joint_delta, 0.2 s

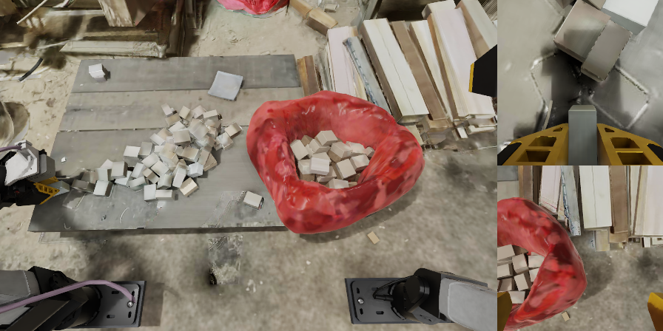R joints -12 77 99 -84 -6 -11, 276 -352 307, 49 1 -87, 1 -100 -1, 94. L joints 43 103 60 -59 26 115, 233 430 27, 15 -44 -89, -94 -35 2, 16. Camera 52 0 548, 40 -1 -91, -1 -100 1

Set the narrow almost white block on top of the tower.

L499492503496500499487
